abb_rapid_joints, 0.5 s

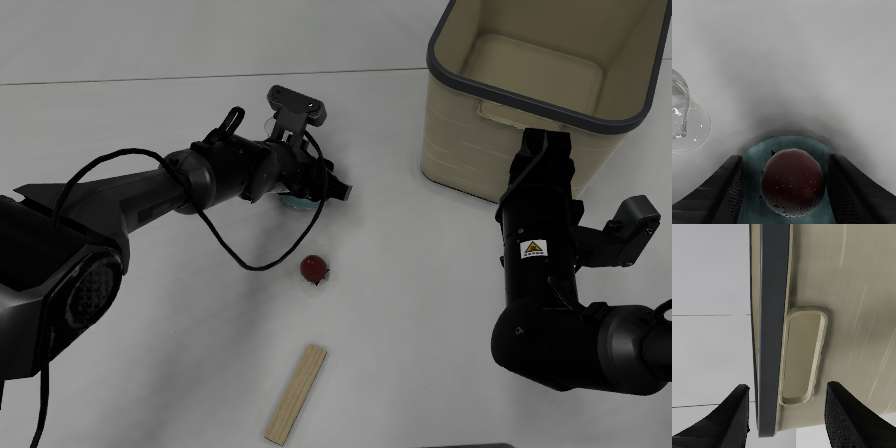R joints 42 98 -31 60 -65 63, 378 -208 206, 97 -20 -16, -16 2 -99, 39. L joints -28 134 -91 1 13 -2, 499 23 28, 54 -30 -79, -49 -87 0, 47. Camera 12 6 689, 52 -2 -86, -4 -100 0
T_ROB_R: MoveAbsJ [41.7,97.6,-31.5,59.7,-65.1,63.4], vmax, fine, tool0;
T_ROB_R: g_MoveTo 38.9;
T_ROB_L: MoveAbsJ [-27.5,134.3,-90.8,1.0,12.7,-2.3], vmax, fine, tool0;
T_ROB_L: g_MoveTo 46.8;

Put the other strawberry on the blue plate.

T_ROB_R: g_MoveTo 38.0;
T_ROB_L: MoveAbsJ [-27.7,133.6,-90.0,1.7,12.2,-2.8], vmax, fine, tool0;
T_ROB_L: g_MoveTo 48.1;
